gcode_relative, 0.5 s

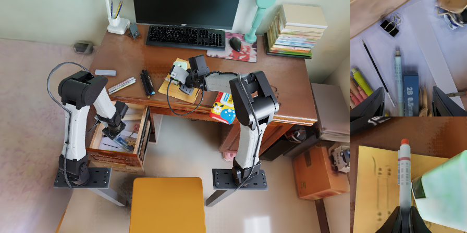R 430 -71 65, 50 49 -71, 86 -38 34, 10. L 275 270 -164, 17 25 -95, 80 -61 -2, 45. Camera -190 -44 824, 50 -1 -87, 1 -100 1

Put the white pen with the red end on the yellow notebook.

T1 G91 G1 X1.6 Y-1.0 Z-12.0 A0.1 B-0.3 C-0.2 S0.0
T2 G91 G1 X0.1 Y0.0 Z-0.1 A0.0 B0.1 C-0.1 S45.6
